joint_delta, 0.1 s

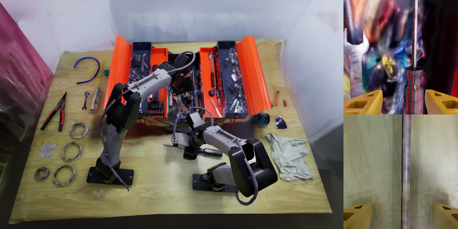R joints 28 72 28 -37 -14 -55, 150 -104 16, 1 28 -96, 100 -9 -2, 57. L joints -35 122 104 -43 8 -47, 420 -90 121, 32 -39 -86, 10 -89 44, 41. Camera -182 -37 913, 50 2 -87, 6 -100 2

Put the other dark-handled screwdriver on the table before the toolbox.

R499500504498499499501 L495505514502507501499
